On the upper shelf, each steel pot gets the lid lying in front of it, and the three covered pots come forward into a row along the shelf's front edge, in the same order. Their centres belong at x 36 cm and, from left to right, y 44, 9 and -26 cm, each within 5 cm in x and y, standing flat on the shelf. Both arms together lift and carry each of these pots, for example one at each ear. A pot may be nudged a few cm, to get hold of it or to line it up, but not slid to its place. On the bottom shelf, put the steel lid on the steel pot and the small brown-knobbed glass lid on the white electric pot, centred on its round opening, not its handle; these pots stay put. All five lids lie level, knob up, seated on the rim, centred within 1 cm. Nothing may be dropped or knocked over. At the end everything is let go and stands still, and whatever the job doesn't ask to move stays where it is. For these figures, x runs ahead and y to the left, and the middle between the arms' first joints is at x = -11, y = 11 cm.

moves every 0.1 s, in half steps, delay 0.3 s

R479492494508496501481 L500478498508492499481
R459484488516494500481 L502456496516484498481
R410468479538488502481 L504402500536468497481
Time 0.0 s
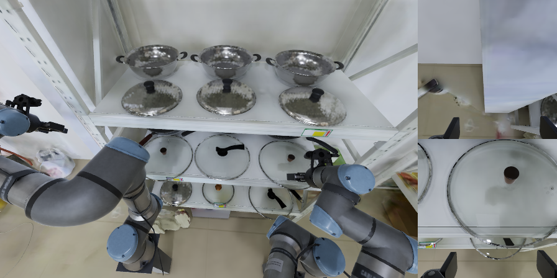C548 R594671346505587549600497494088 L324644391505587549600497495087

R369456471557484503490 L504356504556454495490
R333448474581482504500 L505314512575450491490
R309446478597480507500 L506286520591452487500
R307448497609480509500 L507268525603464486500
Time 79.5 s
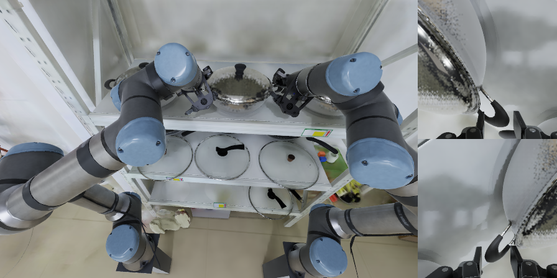C548 R560589393495559581420449532036 L485589397506561579415545472036

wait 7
R501492490 L499492490
R500484478 L498484478
R503464449 L497462450
R505442423 L495442424
R506424397500500500516 L492420398500500498515
R508410379500500500516 L488406381500500498515
R509416389500500500522 L489414391500500498521
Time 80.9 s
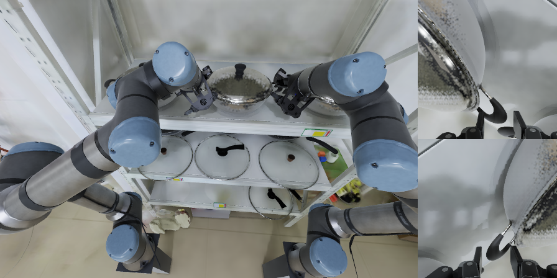C548 R560588390496559581420450532036 L485587395506561579415545472036

R511426405500500500522 L489426407500500500521
R510448435502500502508 L492450436500500500513
R508468461502500502506 L494468460500500500506
R504482480 L496482478
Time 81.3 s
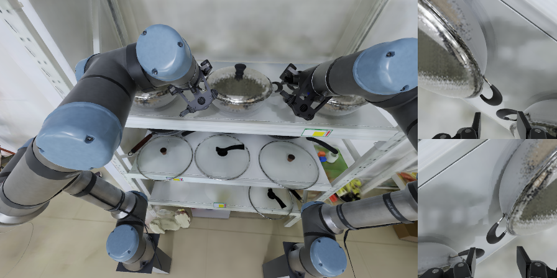C548 R560578377496559580420450533051 L484577382506561579416546471047

R503492490 L499490490
R502496496 L500496496
hold
hold
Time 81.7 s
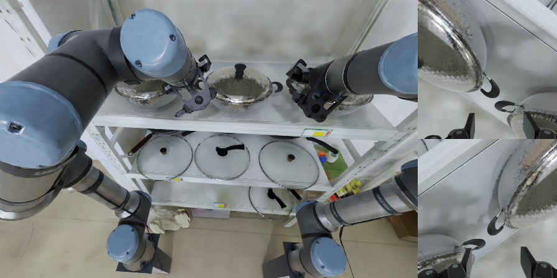C548 R561574371495559581420450532058 L483573376506561579416545471057

hold
hold
hold
hold
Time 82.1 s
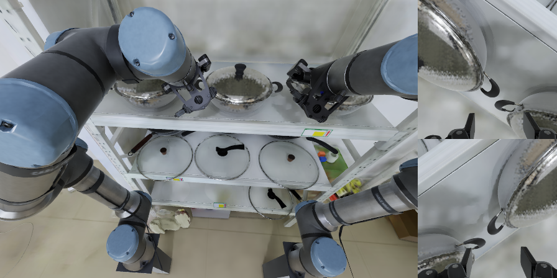C548 R561573370495559581420449532058 L483572375506561579416546471057

hold
hold
hold
hold
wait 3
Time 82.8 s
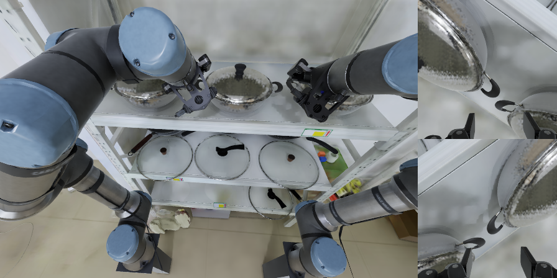C548 R561573371495559581420449532058 L484572375507561579416546472057

hold
hold
hold
hold
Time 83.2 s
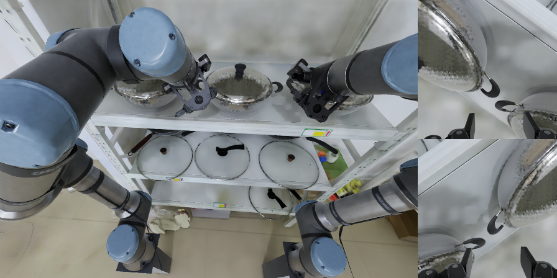C548 R561573371495559581420449532058 L484572376507561579416546472057

done
